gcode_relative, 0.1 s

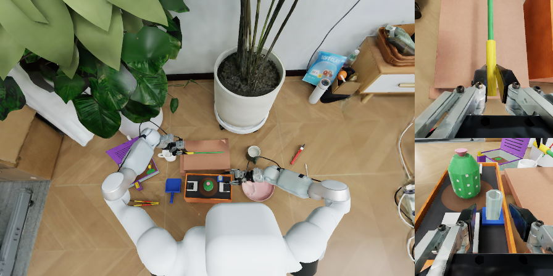R 385 -20 177, 8 92 -38, 100 -9 0, 46. L 548 186 198, -2 -58 -82, -100 3 0, 12. Camera 44 59 1506, 41 0 -91, -5 -100 -2

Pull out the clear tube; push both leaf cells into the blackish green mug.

T1 G91 G1 X-0.4 Y1.8 Z-0.2 A0.0 B0.0 C0.0 S46.0
T2 G91 G1 X0.0 Y0.0 Z0.0 A0.0 B0.0 C0.0 S0.0
